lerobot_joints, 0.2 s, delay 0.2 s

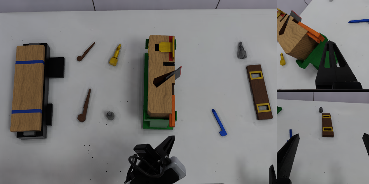R joints -1 -2 -1 0 3 -2, 124 -321 126, 100 5 -2, 5 -100 4, 94. L joints -80 94 -35 -45 40 21, 195 -24 154, 76 -58 -31, -65 -60 -46, 0. Camera 75 57 913, 30 0 -95, -2 -100 0
{"right_j1.pos": -0.8, "right_j2.pos": -2.5, "right_j3.pos": -0.8, "right_j4.pos": 0.3, "right_j5.pos": 3.4, "right_j6.pos": -2.4, "right_grip.pos": 100, "left_j1.pos": -80.0, "left_j2.pos": 94.4, "left_j3.pos": -34.9, "left_j4.pos": -44.9, "left_j5.pos": 40.1, "left_j6.pos": 20.9, "left_grip.pos": 0}

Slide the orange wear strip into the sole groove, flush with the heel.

{"right_j1.pos": -0.8, "right_j2.pos": -2.5, "right_j3.pos": -0.8, "right_j4.pos": 0.3, "right_j5.pos": 3.4, "right_j6.pos": -2.4, "right_grip.pos": 100, "left_j1.pos": -78.5, "left_j2.pos": 96.1, "left_j3.pos": -35.5, "left_j4.pos": -46.6, "left_j5.pos": 38.9, "left_j6.pos": 22.0, "left_grip.pos": 0}
